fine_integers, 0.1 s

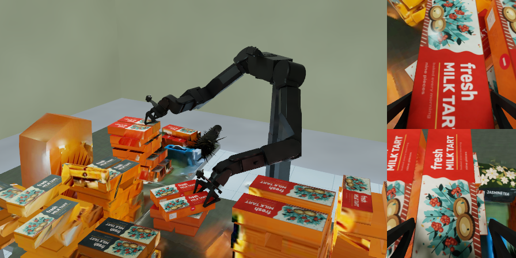R 579 -263 316, 49 -46 -74, -69 -73 0, 100. L 515 341 126, 70 6 -71, 9 -100 0, 99. Camera 1048 1675 984, -33 -88 -34, -94 35 0
57866,-26324,31574,25121,-9968,9792,9972,51518,34072,12642,-28735,-1344,-11758,9867

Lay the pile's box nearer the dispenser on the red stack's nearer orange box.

57546,-26222,30202,25185,-10026,9629,10000,49295,33748,15650,-28664,-1271,-11949,9960
